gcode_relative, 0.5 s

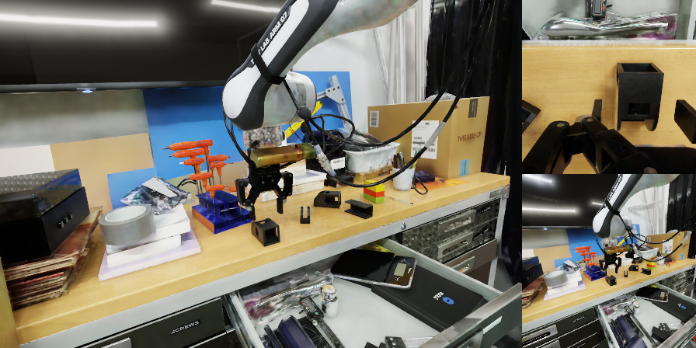R 646 163 411, 2 0 -100, -5 100 0, 67. Camera 98 374 652, 91 -34 -23, -36 -93 -7

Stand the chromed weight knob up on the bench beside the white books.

G91 G1 X-55.9 Y-39.5 Z-13.1 A0.0 B0.0 C0.0 S66.3
